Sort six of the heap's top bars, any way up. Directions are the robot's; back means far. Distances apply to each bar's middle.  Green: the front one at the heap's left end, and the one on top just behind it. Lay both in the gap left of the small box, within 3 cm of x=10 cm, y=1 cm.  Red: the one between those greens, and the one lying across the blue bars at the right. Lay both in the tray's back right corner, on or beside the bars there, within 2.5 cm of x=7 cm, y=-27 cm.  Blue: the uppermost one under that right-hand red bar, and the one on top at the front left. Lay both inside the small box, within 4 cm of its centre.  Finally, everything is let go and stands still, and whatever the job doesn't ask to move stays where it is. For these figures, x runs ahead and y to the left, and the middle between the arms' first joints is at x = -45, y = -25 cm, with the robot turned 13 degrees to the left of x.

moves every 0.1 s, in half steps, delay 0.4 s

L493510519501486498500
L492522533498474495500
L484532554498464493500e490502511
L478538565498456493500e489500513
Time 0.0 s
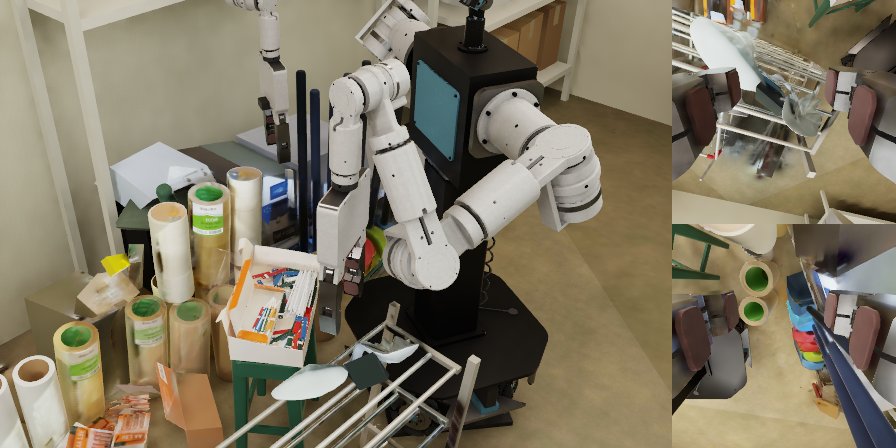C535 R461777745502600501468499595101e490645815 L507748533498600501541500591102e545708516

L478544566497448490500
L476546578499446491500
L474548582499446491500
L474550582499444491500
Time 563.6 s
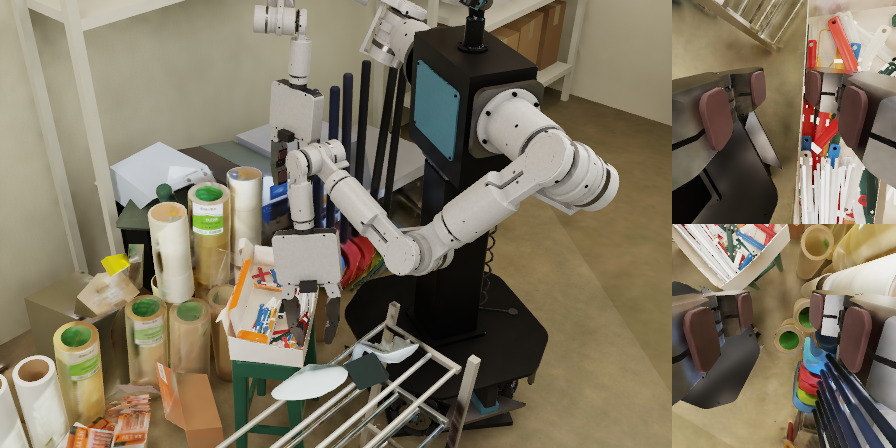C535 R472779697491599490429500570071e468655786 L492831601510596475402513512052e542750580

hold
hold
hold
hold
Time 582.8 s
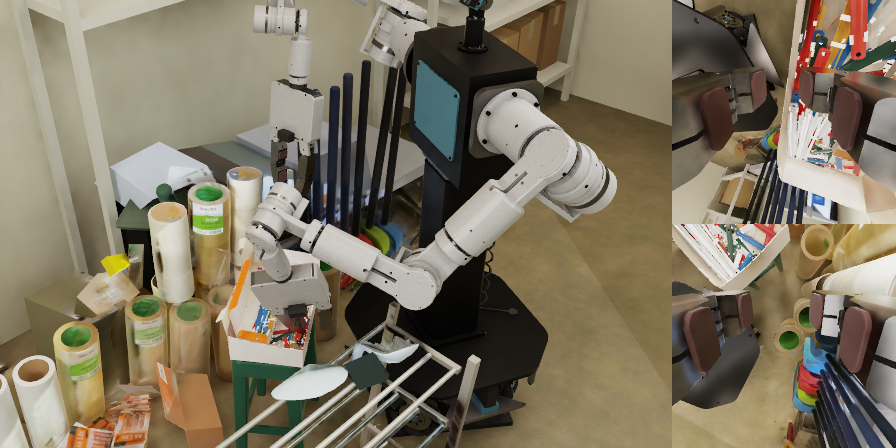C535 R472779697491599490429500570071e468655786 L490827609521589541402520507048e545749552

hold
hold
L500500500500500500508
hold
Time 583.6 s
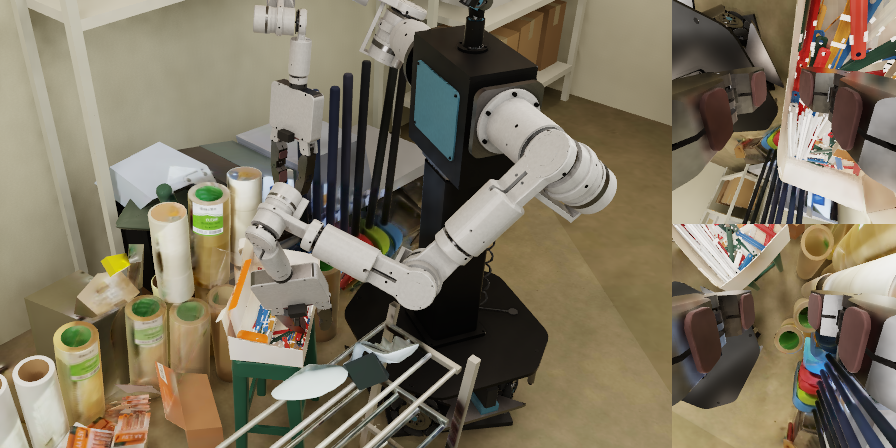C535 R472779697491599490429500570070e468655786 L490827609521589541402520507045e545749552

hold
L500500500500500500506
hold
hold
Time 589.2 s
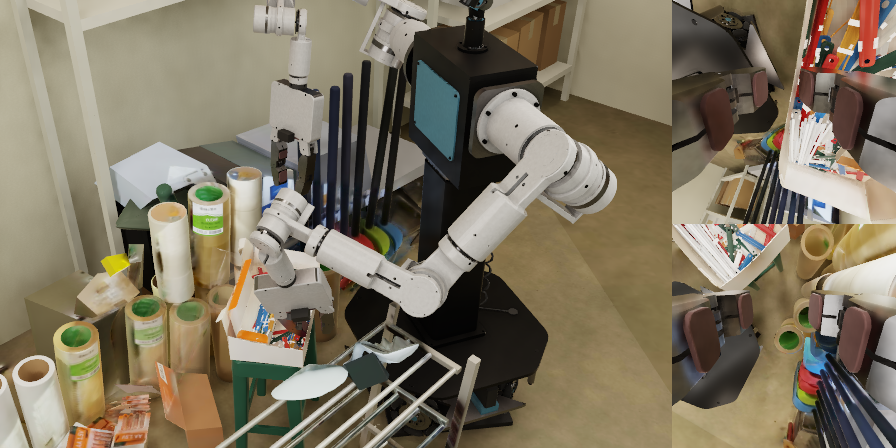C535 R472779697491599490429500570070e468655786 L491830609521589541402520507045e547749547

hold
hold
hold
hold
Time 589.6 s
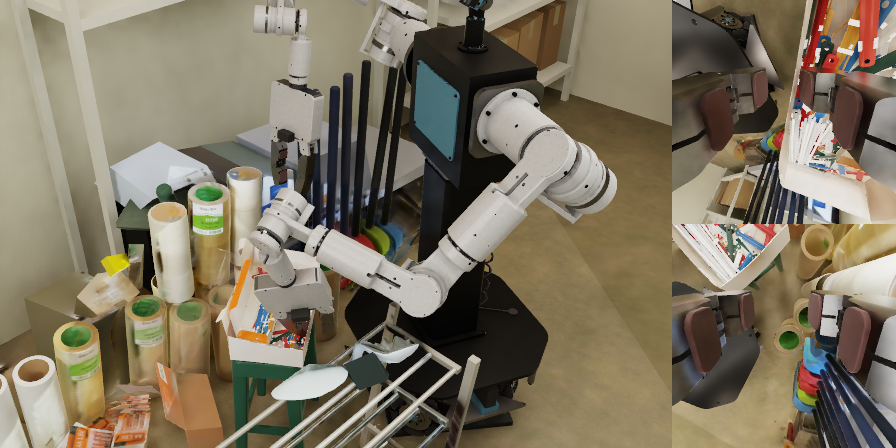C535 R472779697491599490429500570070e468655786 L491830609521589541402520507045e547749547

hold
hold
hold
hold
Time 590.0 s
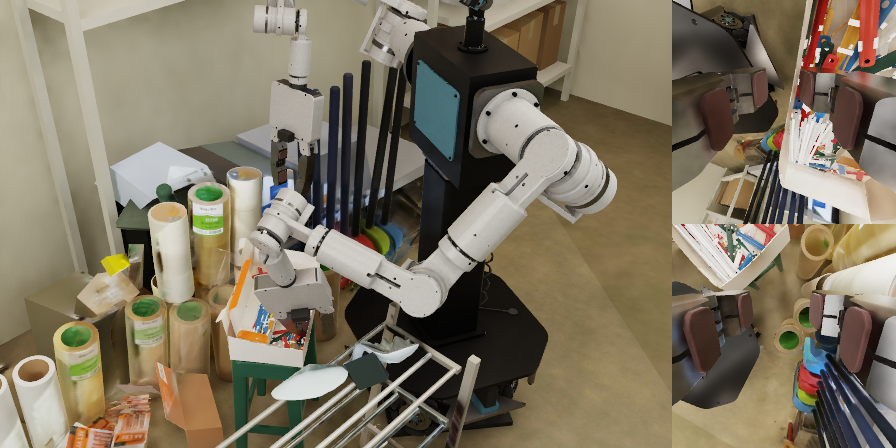C535 R472779697491599490429500570071e468655786 L491830609521589541402520507045e547749547

hold
hold
hold
hold
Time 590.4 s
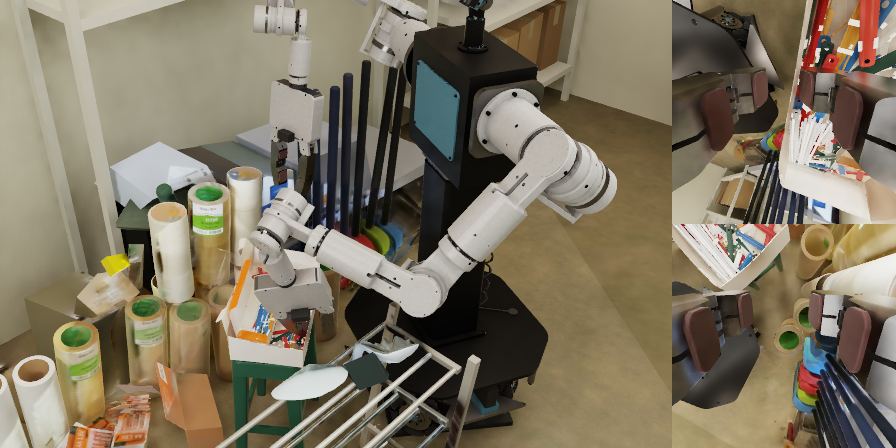C535 R472779697491599490429500570070e468655786 L491830609521589541402520507045e547749547

hold
hold
hold
hold
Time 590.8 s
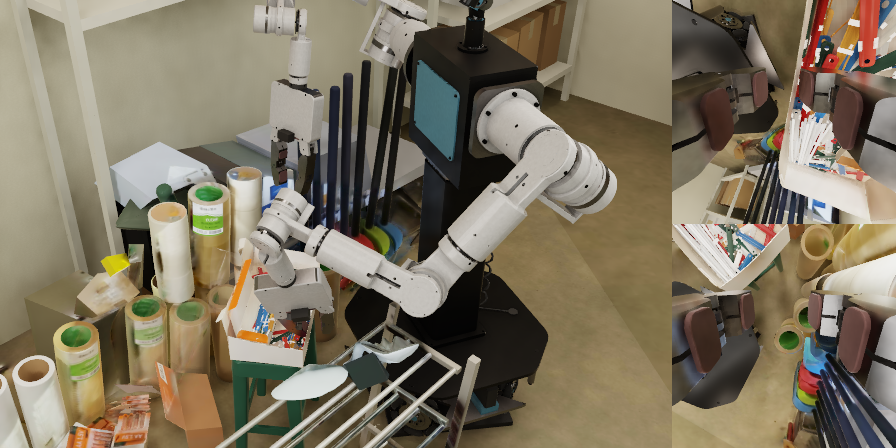C535 R472779697491599490429500570070e468655786 L491830609521589541402520507045e547749547

hold
hold
hold
hold
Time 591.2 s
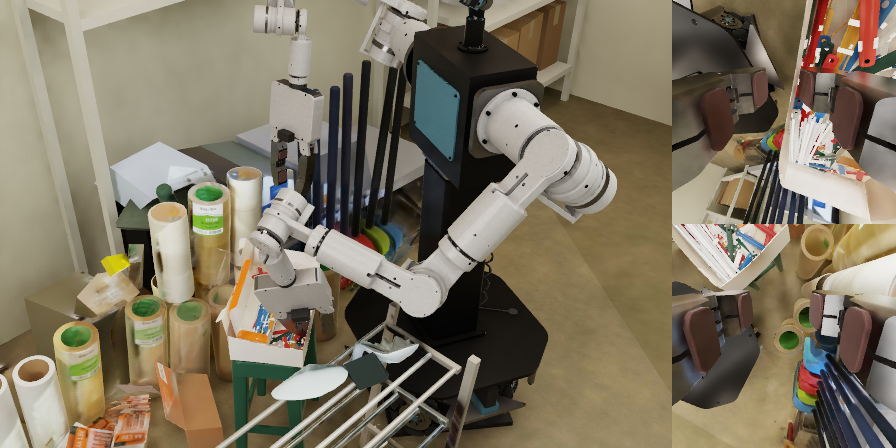C535 R472779697491599490429500570071e468655786 L491830609521589541402520507045e547749547

hold
hold
hold
hold
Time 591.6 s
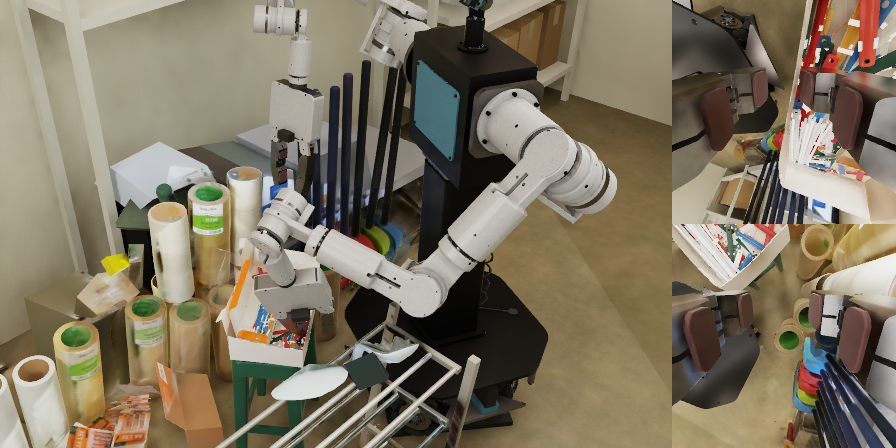C535 R472779697491599490429500570070e468655786 L491830609521589541402520507045e547749547

hold
hold
hold
hold
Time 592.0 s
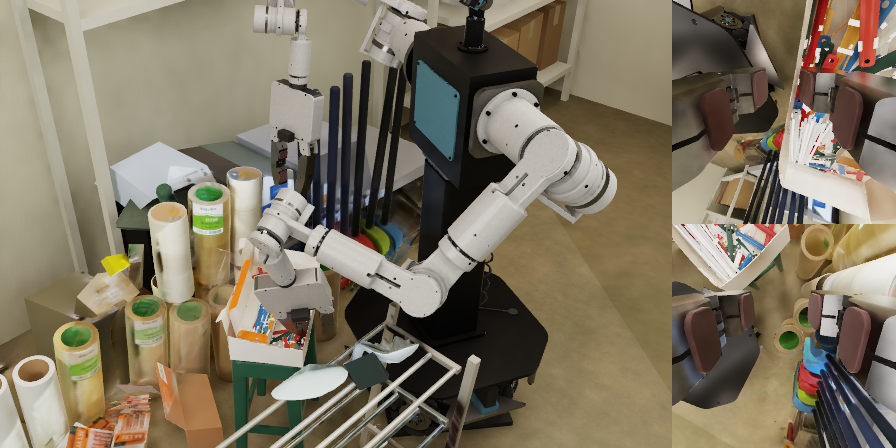C535 R472779697491599490429500570070e468655786 L491830609521589541402520507045e547749547

hold
hold
hold
hold
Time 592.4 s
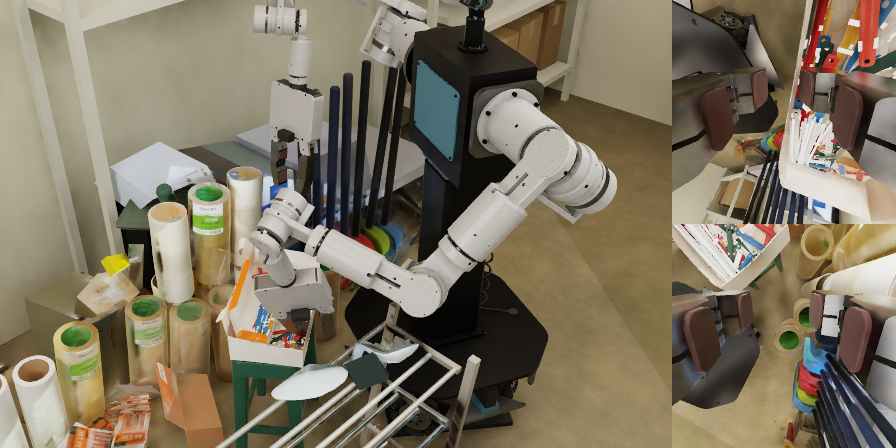C535 R472779697491599490429500570071e468655786 L491830609521589541402520507045e547749547

hold
hold
hold
L501500498
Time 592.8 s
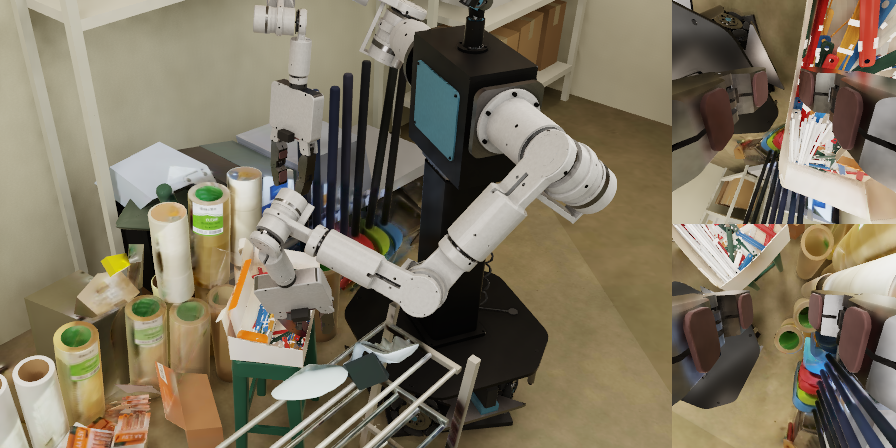C535 R472779697491599490429500570070e468655786 L491830609521589541402520507045e547749547

L501502496
L501502496
L500500494
L500500494
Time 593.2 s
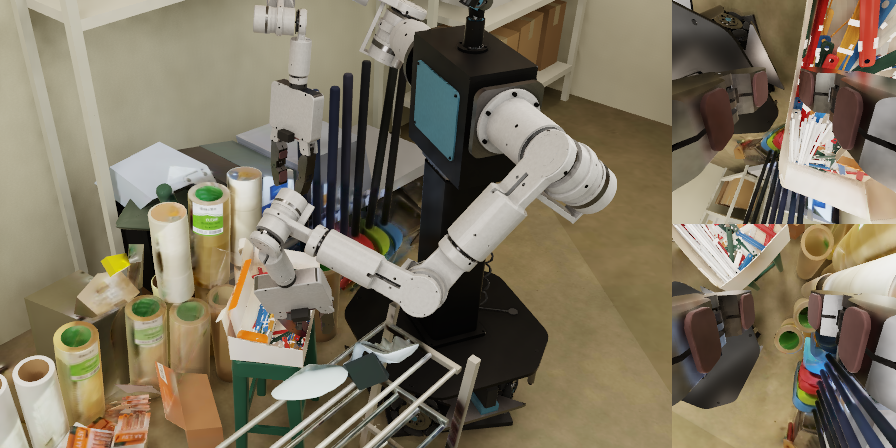C535 R472779697491599490429500570070e468655786 L491830609521589541402520507045e547749547

L499500496
L499500496
L499500496
L500500494
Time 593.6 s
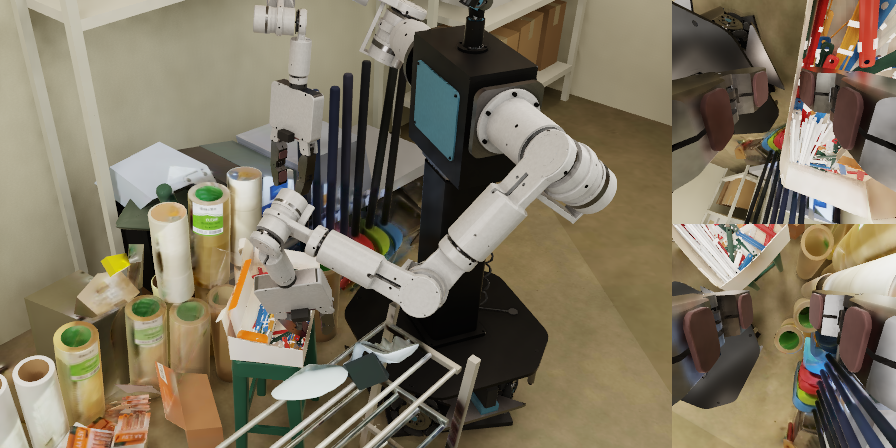C535 R472779697491599490429500570071e468655786 L492830609521589541402519508045e547749546

L498500493
L498500493
L499500496
L499502496
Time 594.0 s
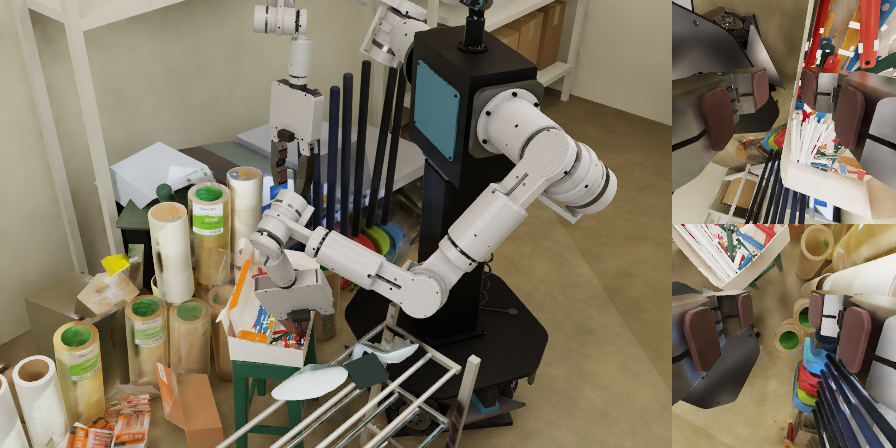C535 R472779697491599490429500570070e468655786 L492830609521588542402519508045e547749546

L500500494
L499500496
L499500496
L499500496
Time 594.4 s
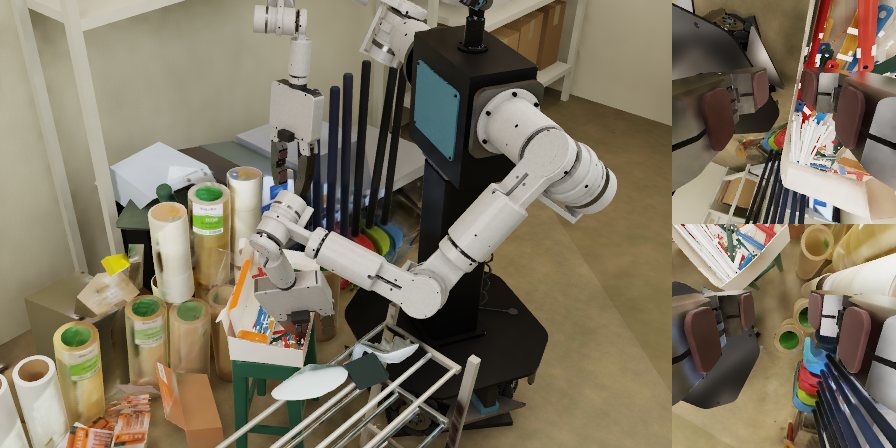C535 R472779697491599490429500570070e468655786 L492830608521588542402519508045e547749545

hold
L500500500
hold
hold
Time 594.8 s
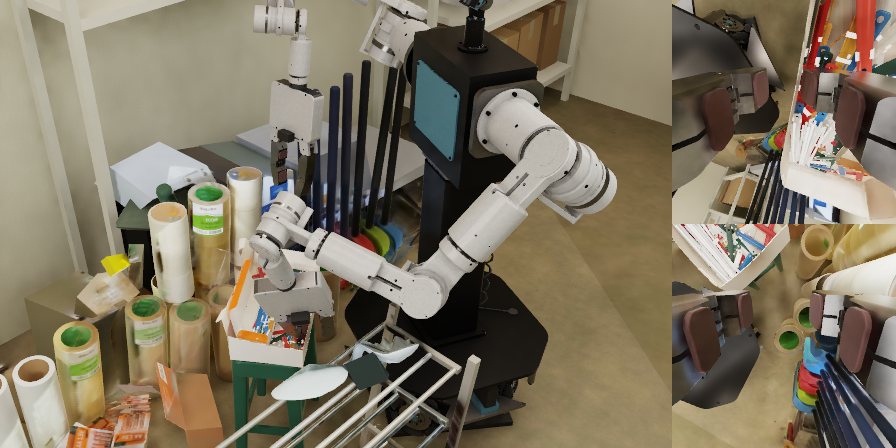C535 R472779697491599490429500570071e468655786 L492830607521588542402519508045e547749545

hold
hold
hold
hold
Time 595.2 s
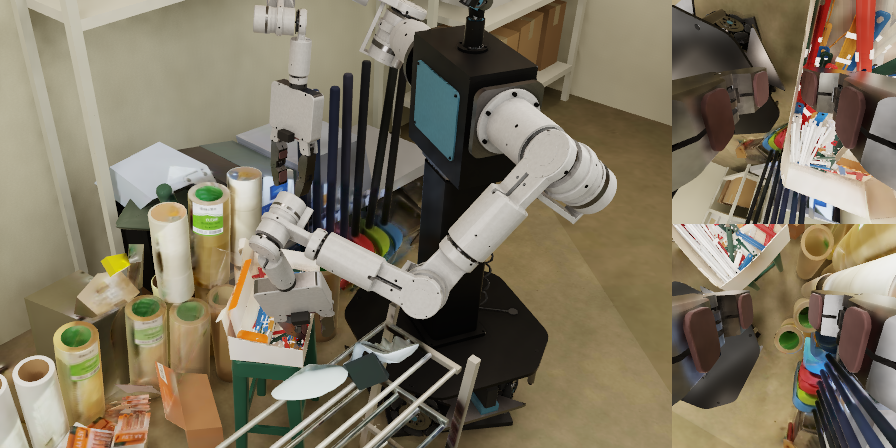C535 R472779697491599490429500570070e468655786 L492830607521588542402519508045e547749545

hold
hold
hold
hold
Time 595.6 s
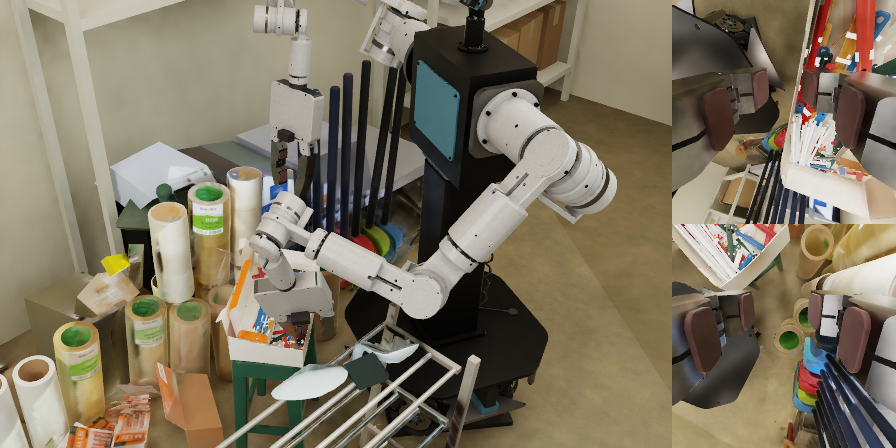C535 R472779697491599490429500570070e468655786 L492830607521588542402519508045e547749545

hold
hold
hold
hold
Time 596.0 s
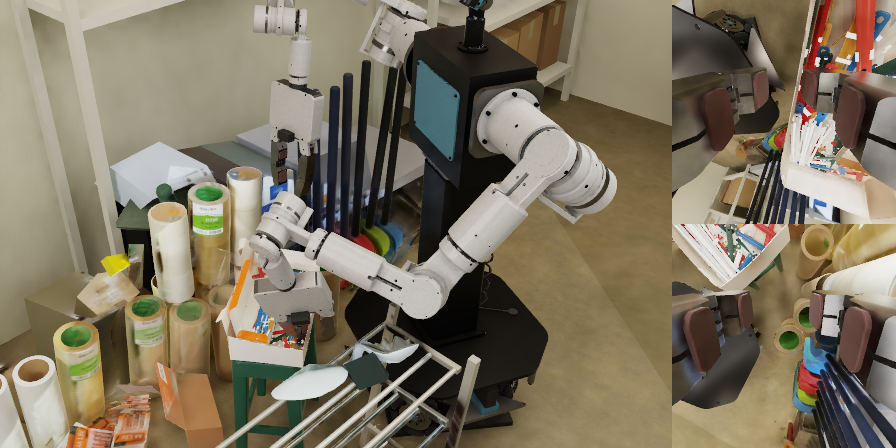C535 R472779697491599490429500570071e468655786 L492830607521588542402519508045e547749545

hold
hold
hold
hold
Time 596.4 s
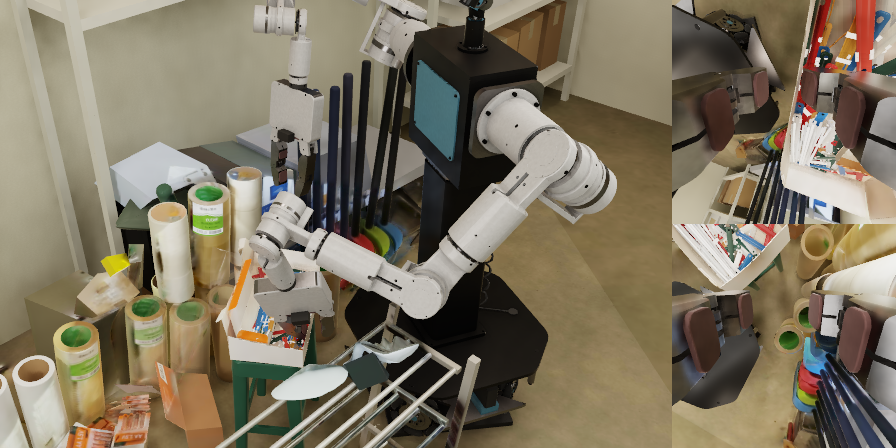C535 R472779697491599490429500570070e468655786 L492830607521588542402519508045e547749545

hold
hold
hold
hold
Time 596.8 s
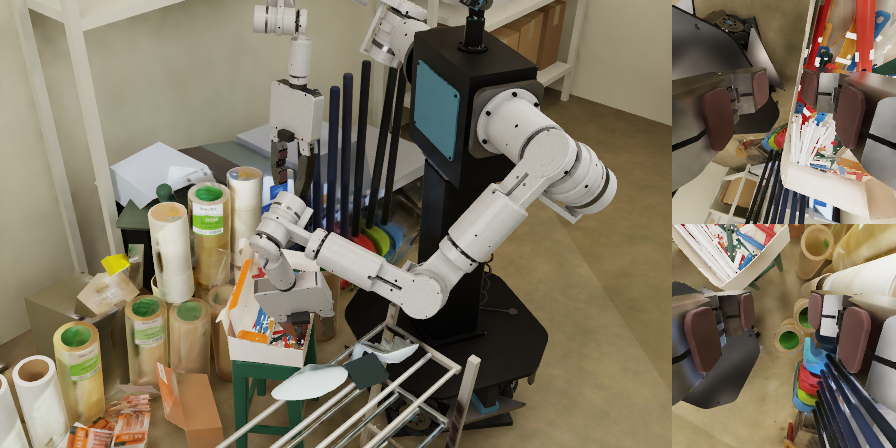C535 R472779697491599490429500570070e468655786 L492830607521588542402519508045e547749545

hold
hold
hold
hold
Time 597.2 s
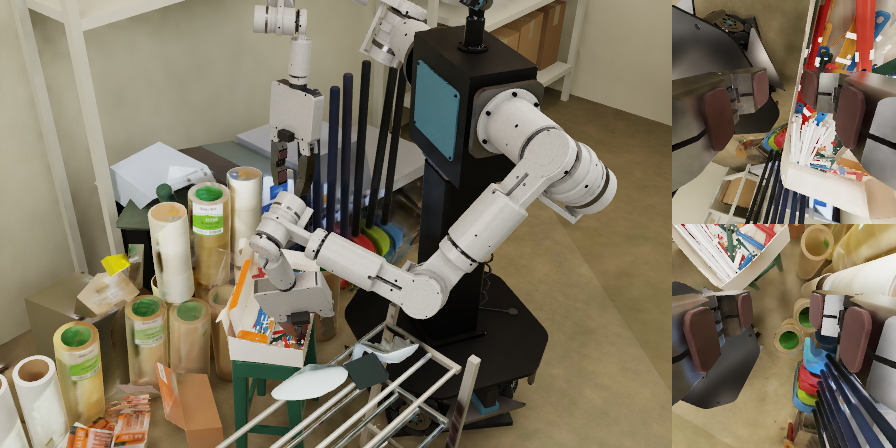C535 R472779697491599490429500570071e468655786 L492830607521588542402519508045e547749545

hold
hold
hold
hold
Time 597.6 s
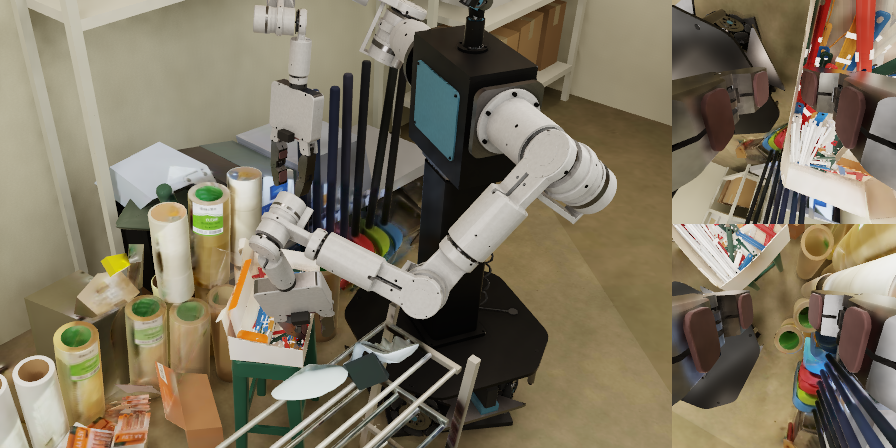C535 R472779697491599490429500570070e468655786 L492830607521588542402519508045e547749545

hold
hold
hold
hold
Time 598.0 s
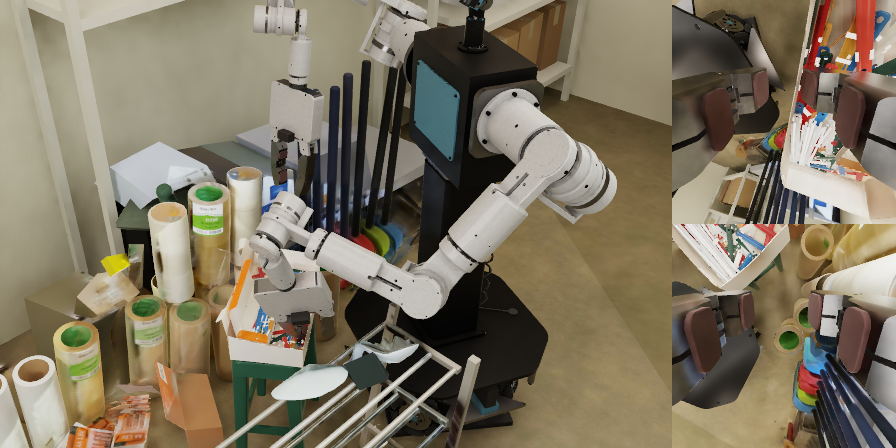C535 R472779697491599490429500570070e468655786 L492830607521588542402519508045e547749545

hold
hold
hold
hold
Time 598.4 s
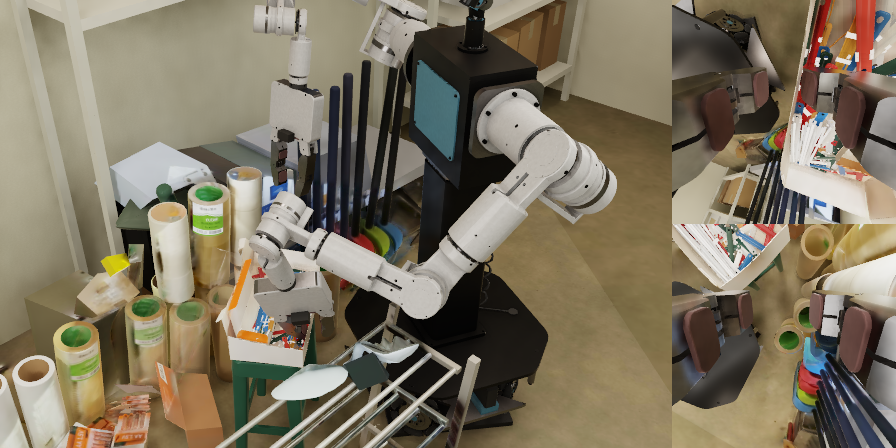C535 R472779697491599490429500570071e468655786 L492830607521588542402519508045e547749545

hold
hold
hold
hold
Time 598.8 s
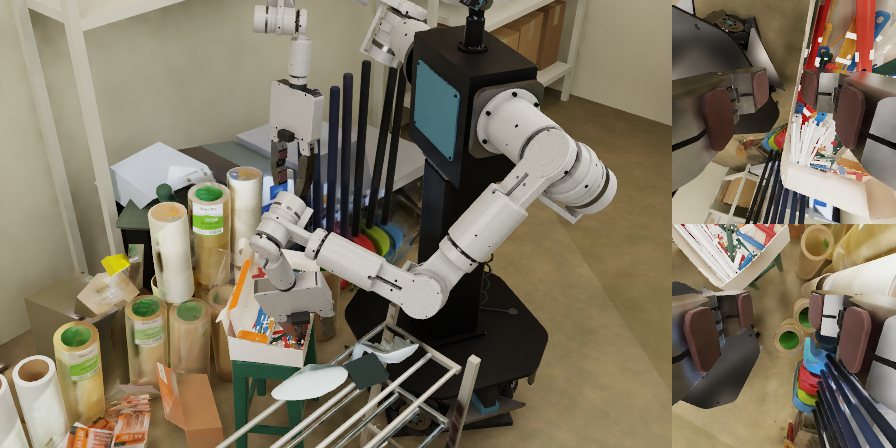C535 R472779697491599490429500570070e468655786 L492830607521588542402519508045e547749545

hold
hold
hold
L499500497
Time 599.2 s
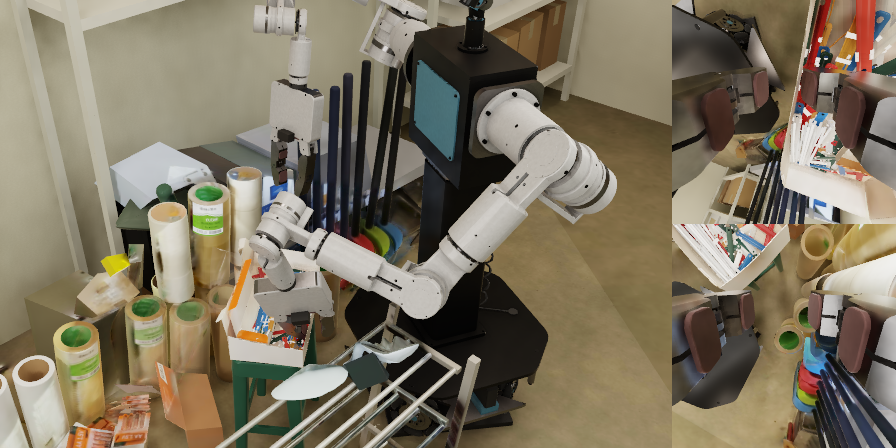C535 R472779697491599490429500570070e468655786 L492830607521588542402519508045e547749545

L499500496
L499500496
L499500496
L499502496
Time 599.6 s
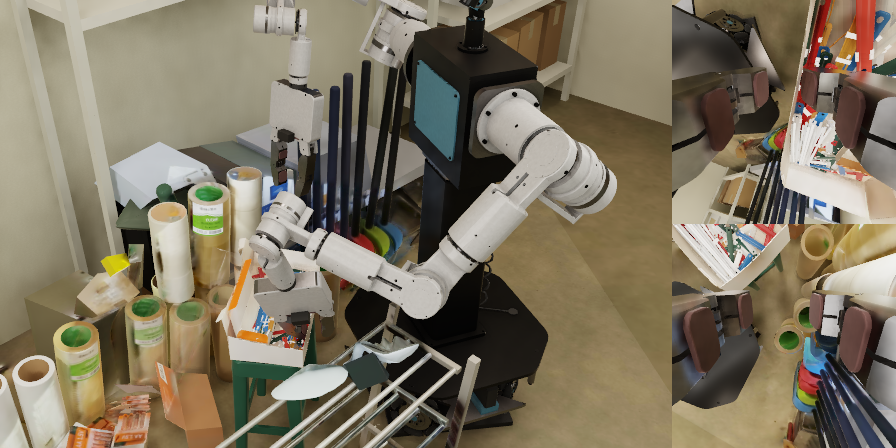C535 R472779697491599490429500570071e468655786 L492830607521588542402519508045e547749545

L500500500
hold
L500502500
L499502502
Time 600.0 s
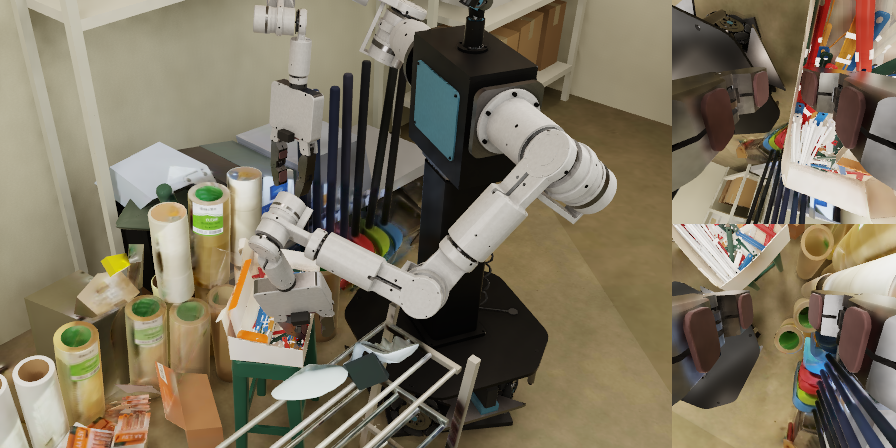C535 R472779697491599490429500570070e468655786 L492830607521588542402519509045e547749545

L499500504
hold
hold
hold
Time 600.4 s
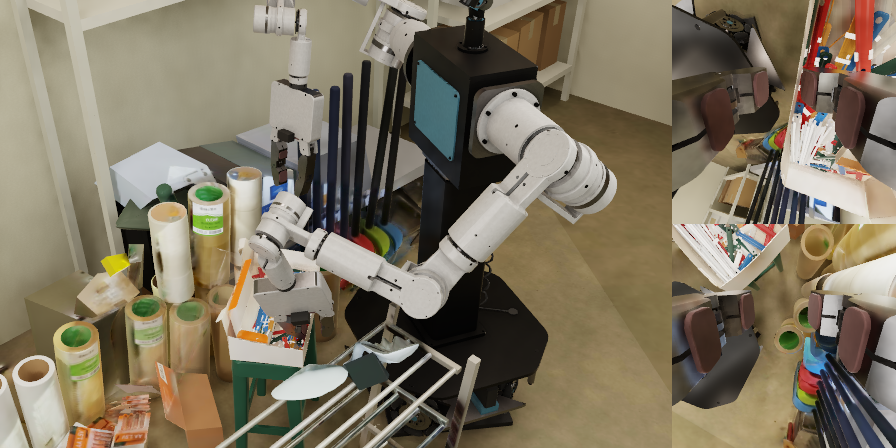C535 R472779697491599490429500570070e468655786 L491830607521588542402519508045e547749545

hold
hold
hold
hold
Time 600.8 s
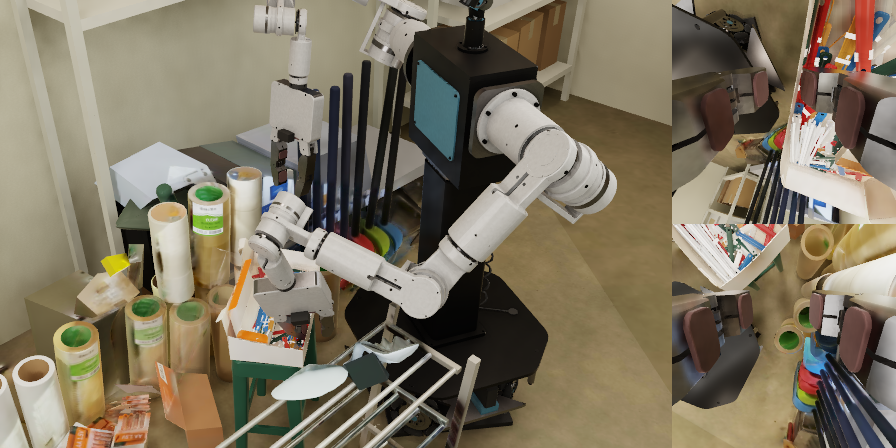C535 R472779697491599490429500570071e468655786 L491830607521588542402520508045e547749545

hold
hold
hold
hold
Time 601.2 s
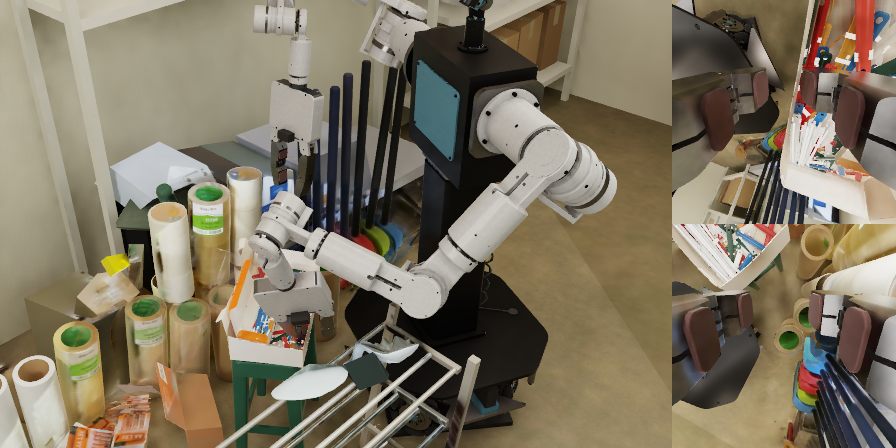C535 R472779697491599490429500570071e468655786 L491830607521588542402520508045e547749545

hold
hold
hold
hold
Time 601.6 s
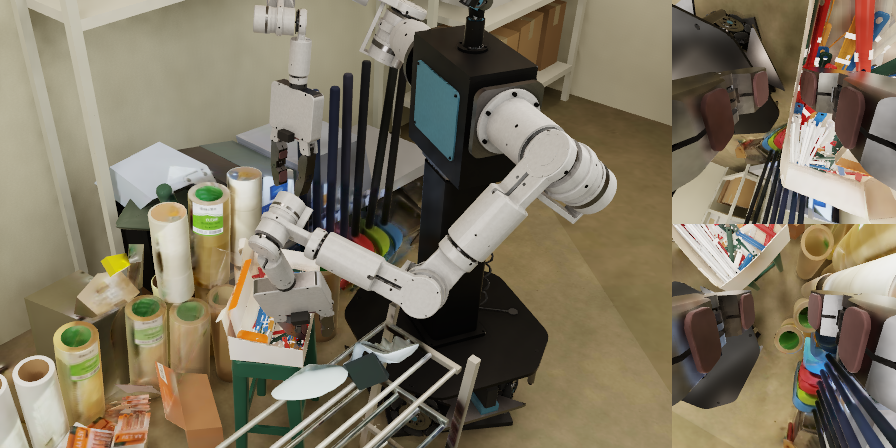C535 R472779697491599490429500570070e468655786 L491830607521588542402520508045e547749545

hold
hold
hold
hold
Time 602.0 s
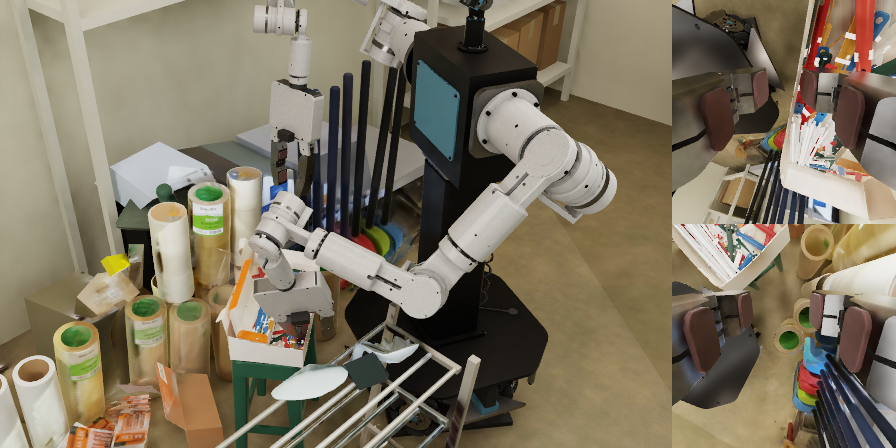C535 R472779697491599490429500570071e468655786 L491830607521588542402520508045e547749545

hold
hold
hold
hold
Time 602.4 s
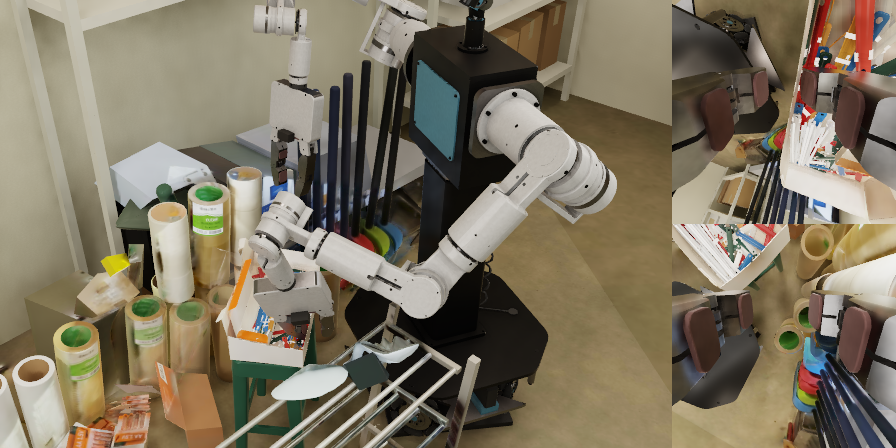C535 R472779697491599490429500570070e468655786 L491830607521588542402520508045e547749545

hold
hold
hold
hold
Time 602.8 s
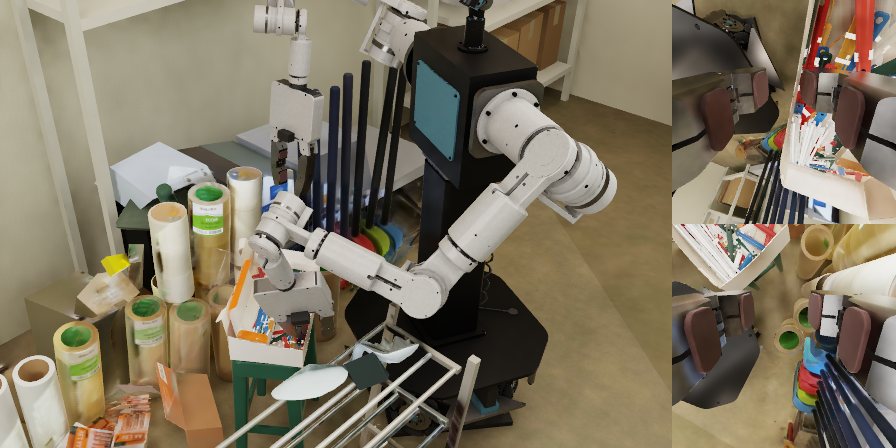C535 R472779697491599490429500570070e468655786 L491830607521588542402520508045e547749545

hold
hold
hold
hold
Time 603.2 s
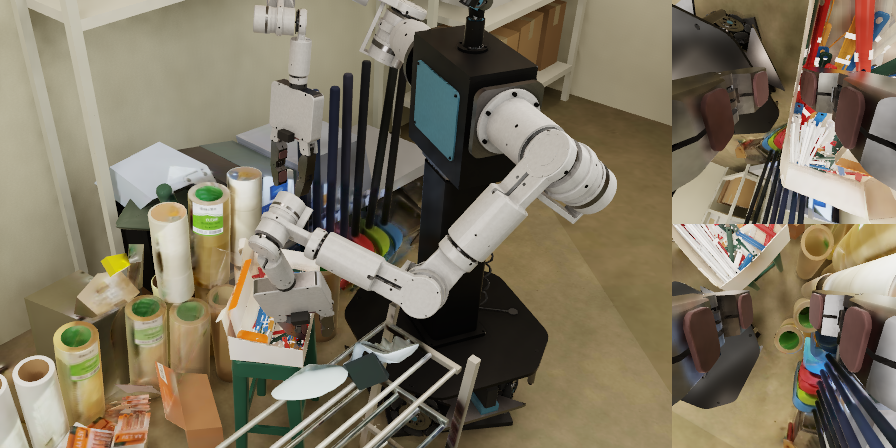C535 R472779697491599490429500570071e468655786 L491830607521588542402520508045e547749545

hold
hold
hold
hold
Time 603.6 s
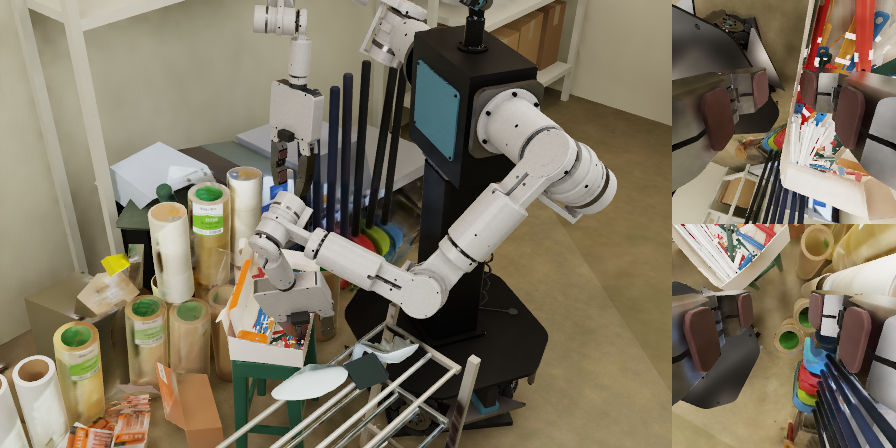C535 R472779697491599490429500570070e468655786 L491830607521588542402520508045e547749545

hold
hold
hold
hold
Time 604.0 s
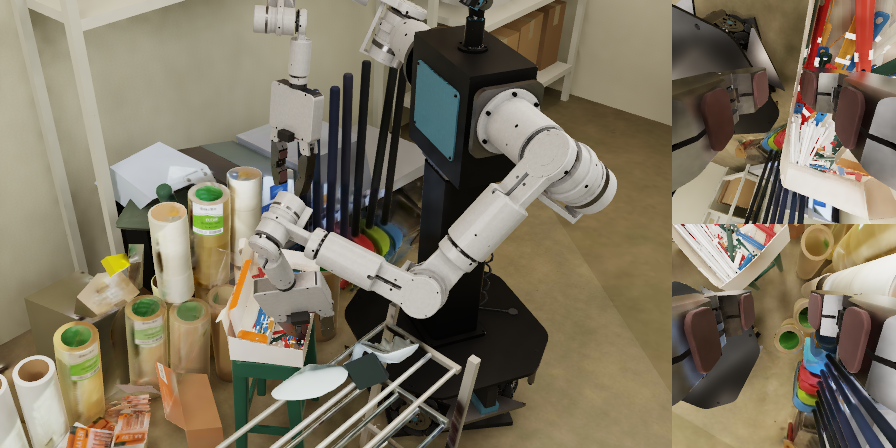C535 R472779697491599490429500570070e468655786 L491830607521588542402520508045e547749545

hold
hold
hold
hold
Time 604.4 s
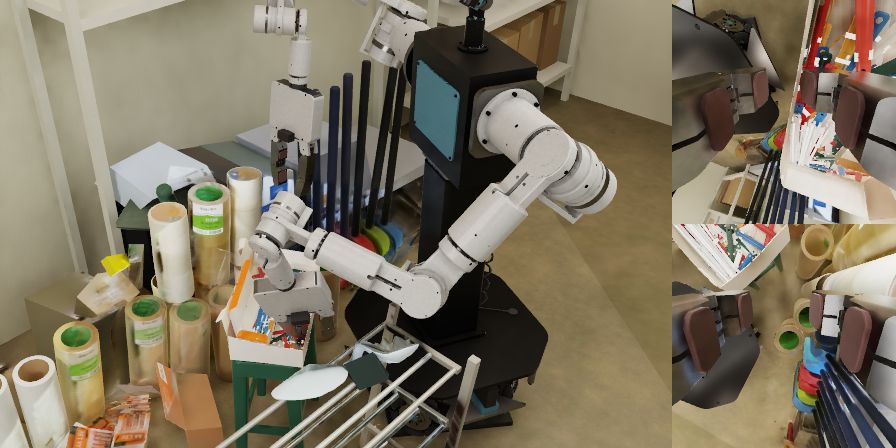C535 R472779697491599490429500570071e468655786 L491830607521588542402520508045e547749545

L501500498
L499498496
L499494496
L499492496
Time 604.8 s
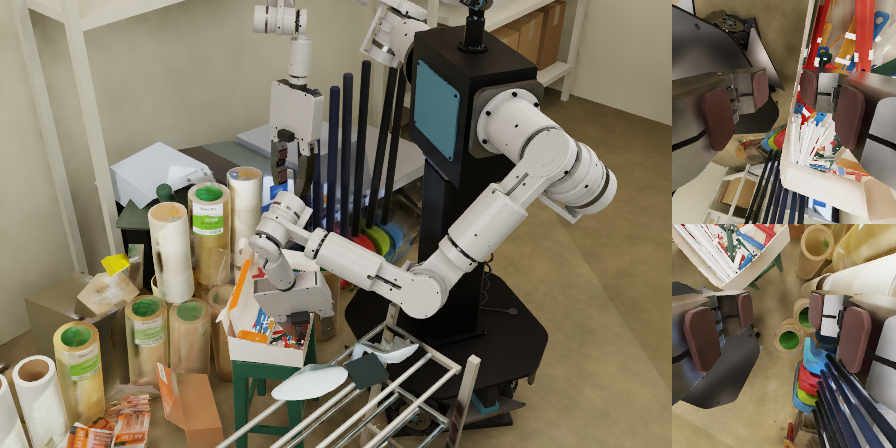C535 R472779697491599490429500570070e468655786 L491830607521588542402520508045e547749545

L497492497
L497494497
L492496497
L487496500
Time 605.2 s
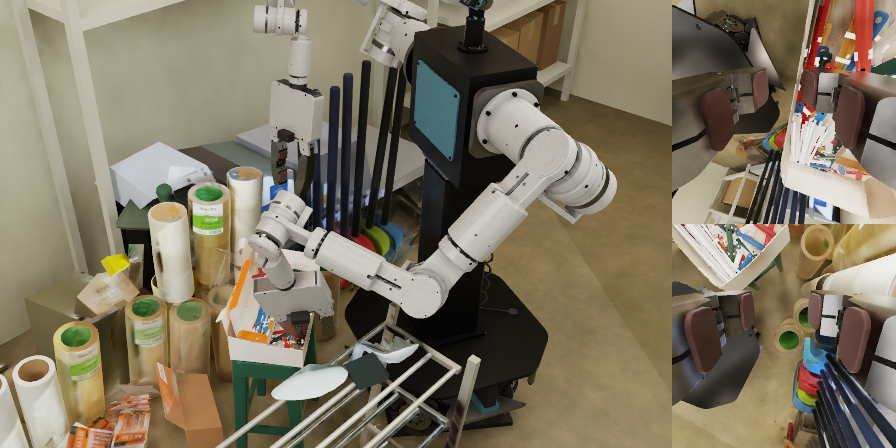C535 R472779697491599490429500570070e468655786 L492829607521588542402520508045e547748545

L485498499
L485500499
L485502499
L485502499
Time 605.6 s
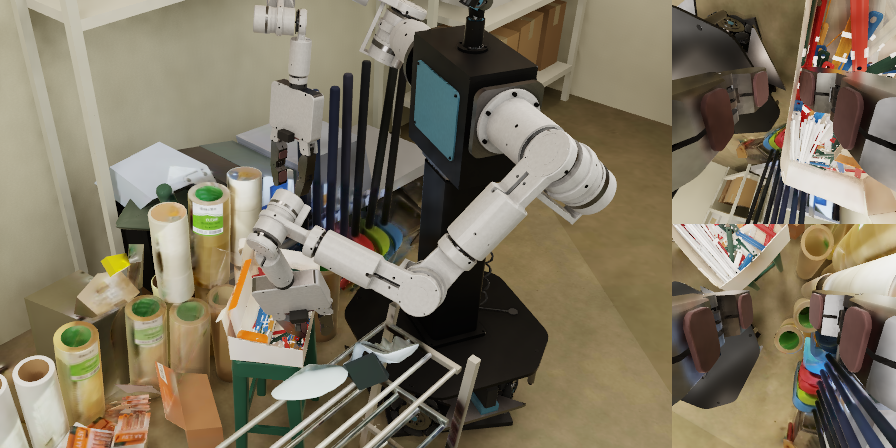C535 R472779697491599490429500570071e468655786 L491828606522588542402520508045e546747545

L492500497
hold
hold
hold
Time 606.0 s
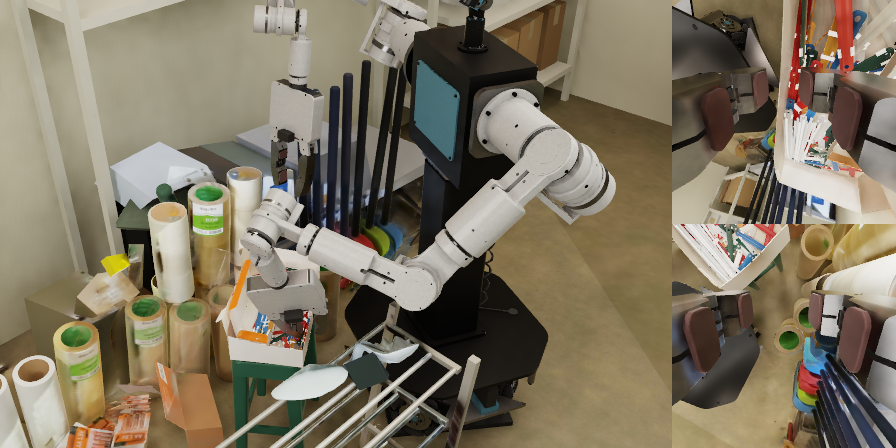C535 R472779697491599490429500570070e468655786 L488828606521588542402520508045e544745546

hold
hold
hold
hold
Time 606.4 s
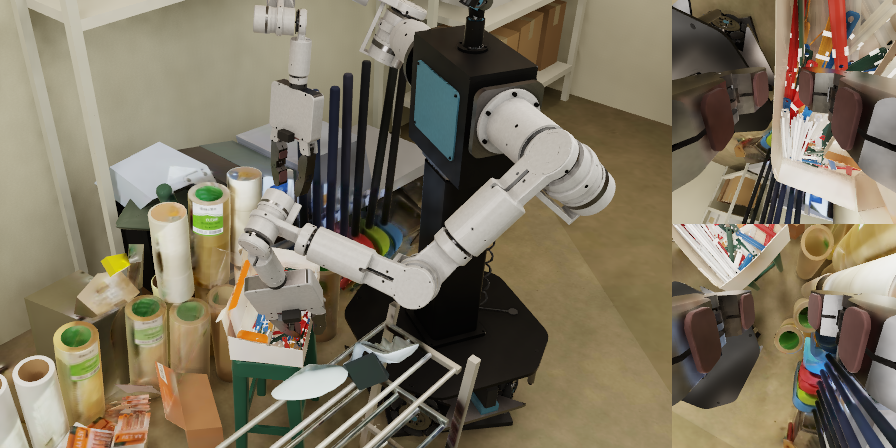C535 R472779697491599490429500570070e468655786 L487828606521588542402520508045e543744546

hold
hold
hold
hold
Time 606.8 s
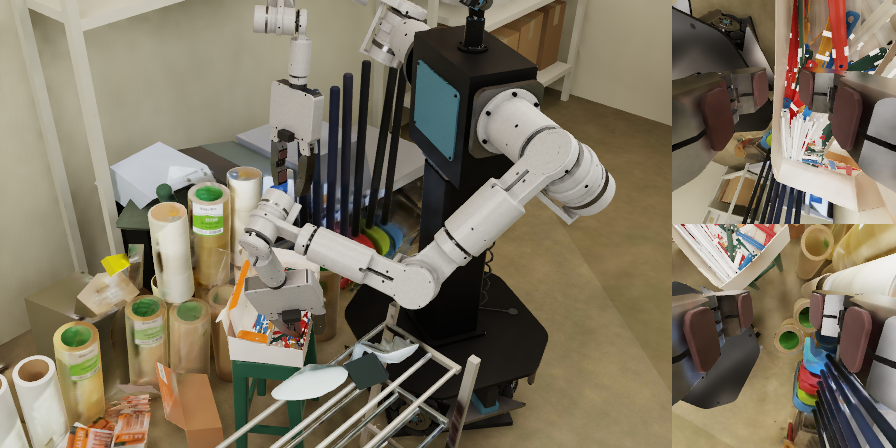C535 R472779697491599490429500570071e468655786 L487828606521588542402520508045e543744546

hold
hold
hold
hold
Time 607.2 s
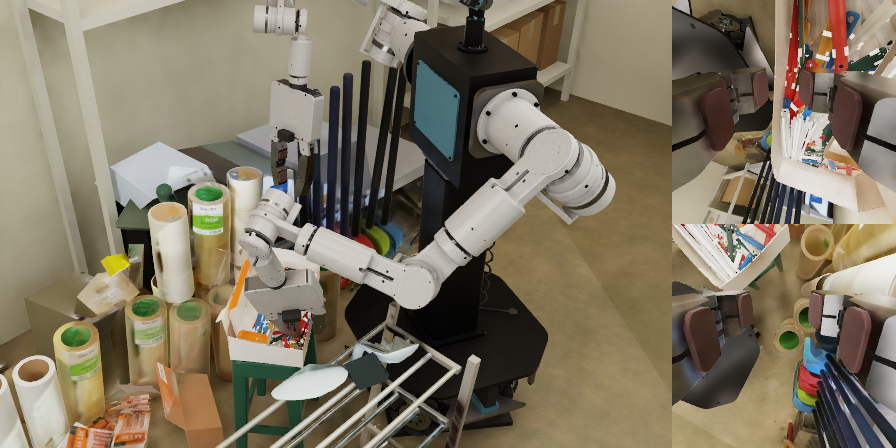C535 R472779697491599490429500570070e468655786 L487828606521588542402520508045e543744546

hold
hold
hold
hold
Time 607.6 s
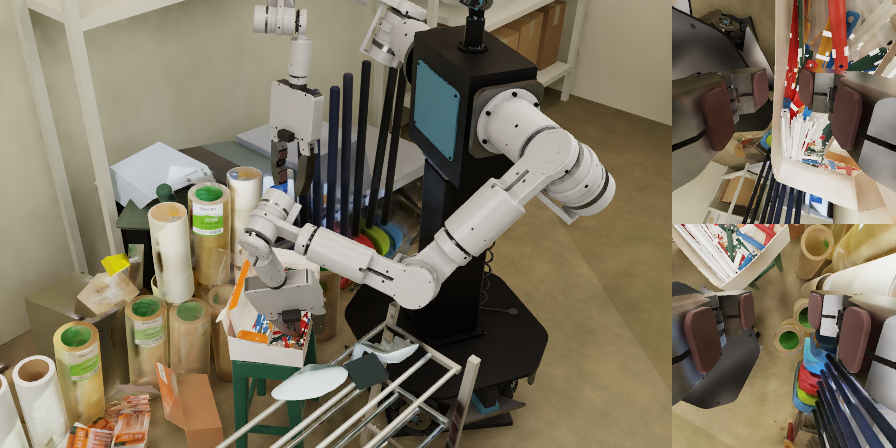C535 R472779697491599490429500570070e468655786 L487828606521588542402520508045e543744546

hold
hold
hold
hold
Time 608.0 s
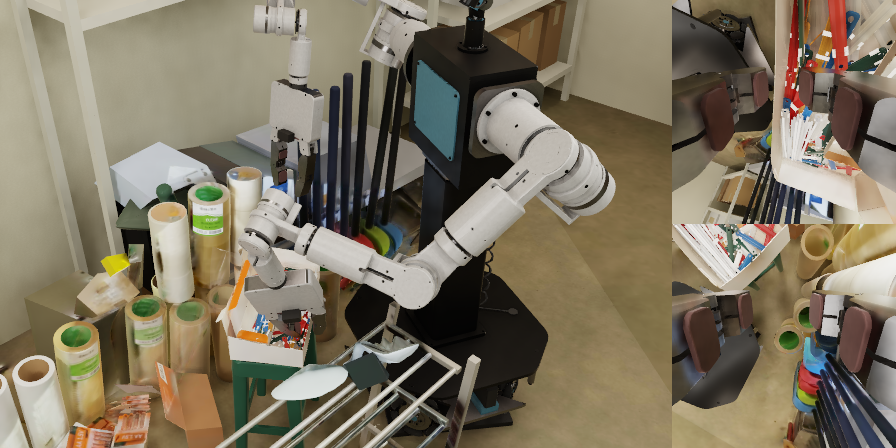C535 R472779697491599490429500570071e468655786 L487828606521588542402520508045e543744546

hold
hold
hold
hold
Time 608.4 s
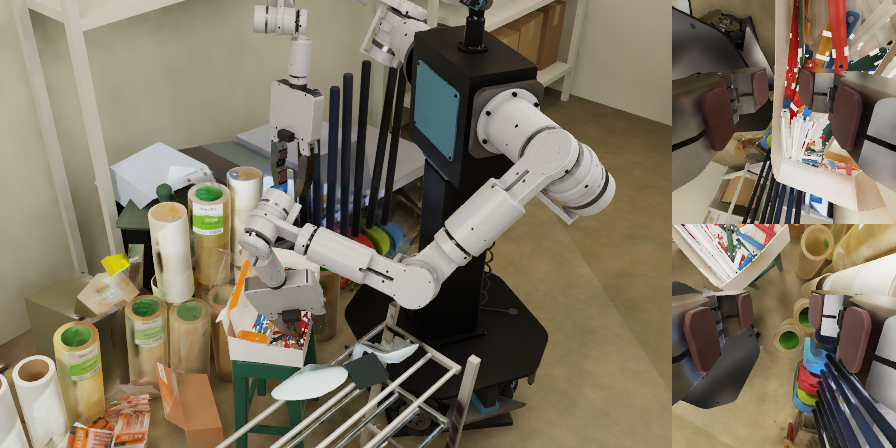C535 R472779697491599490429500570070e468655786 L487828606521588542402520508045e543744546

hold
hold
hold
hold
